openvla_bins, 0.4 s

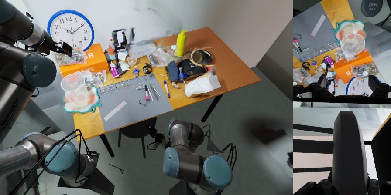R 2 250 1435, -75 -58 32, 6 -53 -85, 62. L -360 -182 715, 3 10 100, -100 -9 3, 88. Camera 927, 2 -56 -83

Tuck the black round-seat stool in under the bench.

125 134 135 128 128 128 61 128 128 128 128 128 128 255
